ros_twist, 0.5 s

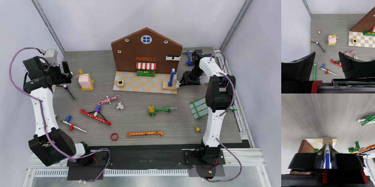R 425 -235 57, 1 18 -98, -100 10 0, 11. L 360 411 257, 82 -1 -57, 0 -100 2, 86. Camera -162 7 966, 50 1 -87, -1 -100 -2

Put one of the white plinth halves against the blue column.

right_twist: {linear: {x: 0.001, y: 0.017, z: -0.004}, angular: {x: -0.04, y: 0.01, z: 0.00}}
right_gripper: {position: 0.000}
left_twist: {linear: {x: 0.000, y: 0.000, z: 0.000}, angular: {x: 0.00, y: 0.00, z: 0.00}}
left_gripper: {position: 0.086}
